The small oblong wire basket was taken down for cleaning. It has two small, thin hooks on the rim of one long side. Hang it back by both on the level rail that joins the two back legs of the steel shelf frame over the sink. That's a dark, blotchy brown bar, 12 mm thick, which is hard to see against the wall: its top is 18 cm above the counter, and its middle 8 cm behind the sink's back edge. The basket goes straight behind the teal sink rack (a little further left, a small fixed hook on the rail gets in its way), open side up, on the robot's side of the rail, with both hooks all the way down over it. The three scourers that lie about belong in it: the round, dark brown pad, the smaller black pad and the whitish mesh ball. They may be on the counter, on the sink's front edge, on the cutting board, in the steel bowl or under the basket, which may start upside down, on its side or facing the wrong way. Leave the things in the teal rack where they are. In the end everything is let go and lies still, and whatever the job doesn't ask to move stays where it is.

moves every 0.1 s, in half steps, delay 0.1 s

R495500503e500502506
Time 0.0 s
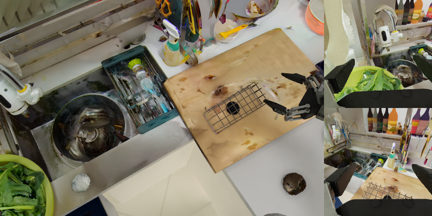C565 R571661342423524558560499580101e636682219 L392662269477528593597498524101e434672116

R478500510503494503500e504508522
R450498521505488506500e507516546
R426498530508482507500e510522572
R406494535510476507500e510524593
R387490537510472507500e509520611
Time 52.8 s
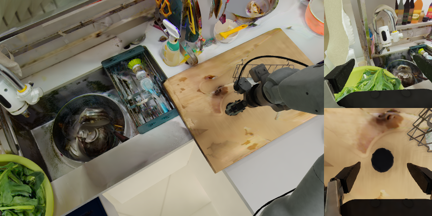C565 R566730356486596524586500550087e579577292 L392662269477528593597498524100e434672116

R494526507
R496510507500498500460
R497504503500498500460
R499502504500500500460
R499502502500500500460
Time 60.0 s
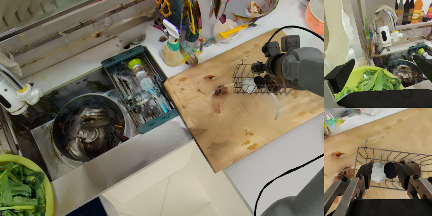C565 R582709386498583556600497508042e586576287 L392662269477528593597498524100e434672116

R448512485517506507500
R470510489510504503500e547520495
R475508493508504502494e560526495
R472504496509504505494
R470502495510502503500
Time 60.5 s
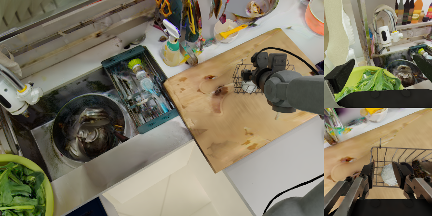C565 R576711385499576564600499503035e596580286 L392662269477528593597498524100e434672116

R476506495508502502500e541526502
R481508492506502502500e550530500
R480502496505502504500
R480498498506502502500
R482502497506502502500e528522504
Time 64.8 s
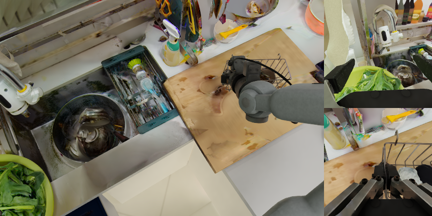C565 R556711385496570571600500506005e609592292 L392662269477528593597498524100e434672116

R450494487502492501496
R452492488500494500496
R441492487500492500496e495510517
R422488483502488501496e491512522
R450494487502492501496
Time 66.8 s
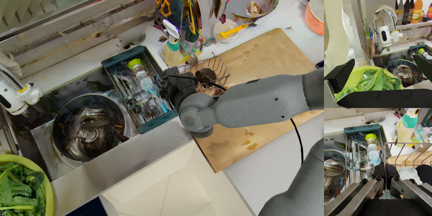C565 R499705370476569568594499534005e588595309 L392662269477528593597498524100e434672116

R450490491501494502496
R450492491502494501496
R439492488500492500496
R421486485502488501496e462512522
R452490494502494501496e488522519
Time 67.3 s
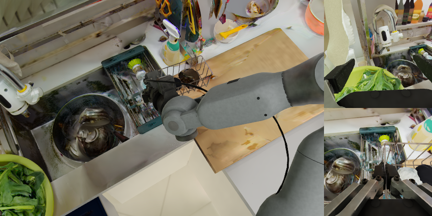C565 R484704366470569566591500542005e580597313 L392662269477528593597498524100e434672116

R452492494500494500496
R437490494500492500496
R421484493501490502496
R449490497501494502496e480518517
R453490511502494501496e484524520
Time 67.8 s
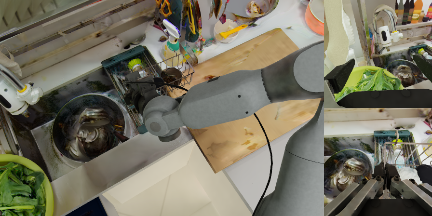C565 R470702363466569564588499547005e572599316 L392662269477528593597498524100e434672116

R441490522500494500496
R425482528502492501496
R432480540
R442482554e470524518
R446480563502498501496e473530519
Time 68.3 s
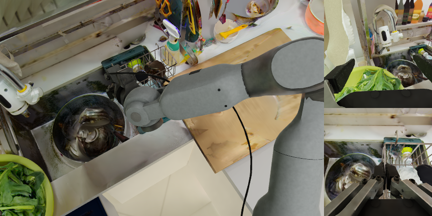C565 R456700370464570562586499552005e564602320 L392662269477528593597498524100e434672116

R467486540
R470486543
R465488554
R458484571e471524512
R475486549e486524512
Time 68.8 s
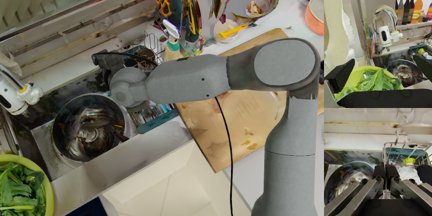C565 R448698383463570562585498553005e558607322 L392662269477528593597498524100e434672116

R476490547
R469492555
R465488575504500501496
R478490552
R481494551
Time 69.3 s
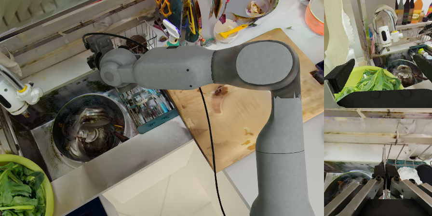C565 R441697395463569562585498553005e552612324 L392662269477528593597498524100e434672116

R474498559
R472496571e464532508
R484494554e479528508
R485496542
R483498537
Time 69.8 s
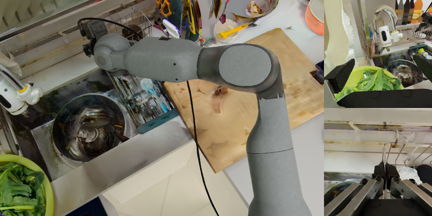C565 R437698406463569562585498553005e546617326 L392662269477528593597498524100e434672116

R485496537
R490494533
R492496527
R491498522
R494496519
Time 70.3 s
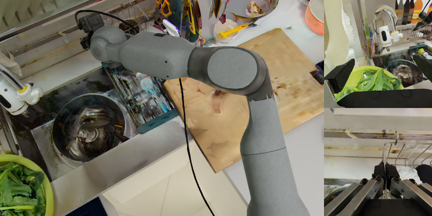C565 R434698413462569562585498553005e541620326 L392662269477528593597498524100e434672116

R495496515
R496496513
R494498513
R496498513
R498496514
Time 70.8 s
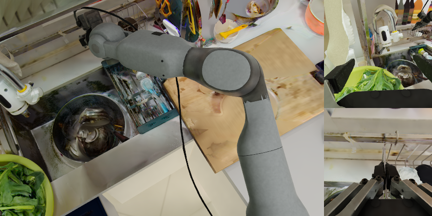C565 R433698415462569562585498553005e539621326 L392662269477528593597498524100e434672116

R499496510
R498496506
hold
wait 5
R498502501
R496504505
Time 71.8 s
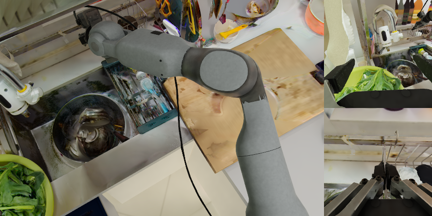C565 R432698416462569562585498553005e538622326 L392662269477528593597498524100e434672116

R496506507
R497504510
R497504510
R497504510
R497506510
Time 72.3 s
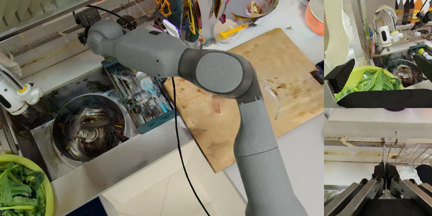C565 R431699418462569562585498553005e536624326 L392662269477528593597498524100e434672116

R498504508
R498504508
R496504507
R496506507
R497506510
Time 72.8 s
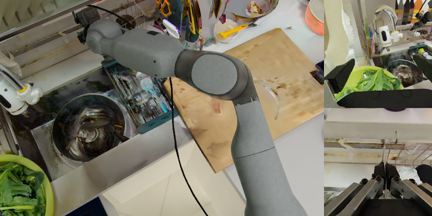C565 R430700420462569562585498553005e534625326 L392662269477528593597498524100e434672116

R497506510
R497504510
R495504509
R495502509
R500500500
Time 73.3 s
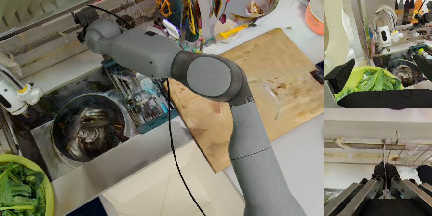C565 R429702421463569562584498553005e532627325 L392662269477528593597498524100e434672116

R500500500500500500496
hold
hold
hold
hold
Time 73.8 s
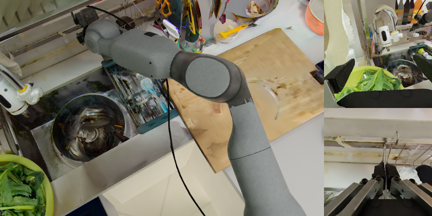C565 R429702421463570561584498553005e532628325 L392662269477528593597498524100e434672116

R499502502
R499506502
R499510502
R499510502
R499510502
R499508502
R499508502
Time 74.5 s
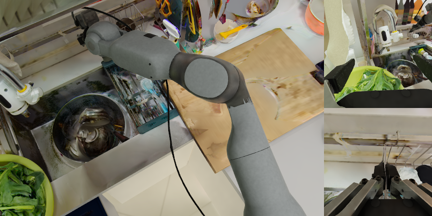C565 R429705421463570561584498554005e531629325 L392662269477528593597498524100e434672116

R500500500
R500500500
hold
hold
R500500500500500500520
R500500500500500500520
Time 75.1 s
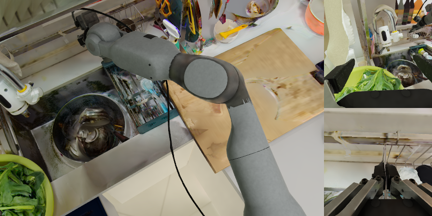C565 R429705421463570562584498553007e531629326 L392662269477528593597498524100e434672116

R500500500500500500516
R501502498500500500505
hold
R501504498
hold
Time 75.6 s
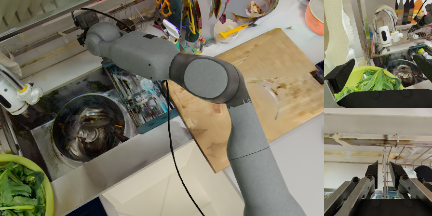C565 R428705421463569562584498553023e531628326 L392662269477528593597498524100e434672116

R505480491
R511458484
R513442479
R513442477
R529456465501500502500
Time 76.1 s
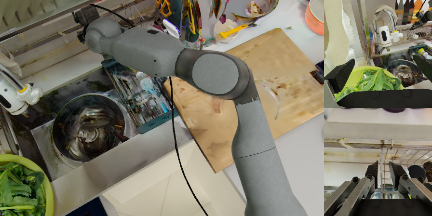C565 R431697418463569562585497553023e536623325 L392662269477528593597498524100e434672116

R544466457503500505500
R547476454503500505500
R546480451503500505500
R549482448503500505500
R552484453503500503500
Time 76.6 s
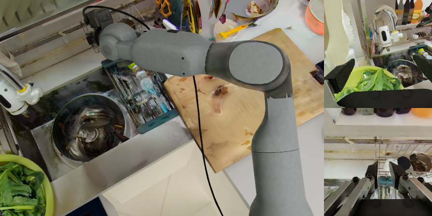C565 R444688409461565565586500551023e553614325 L392662269477528593597498524100e434672116

R533490468
R525492472503498503500
R528490477
R528494477501500502500
R520492481
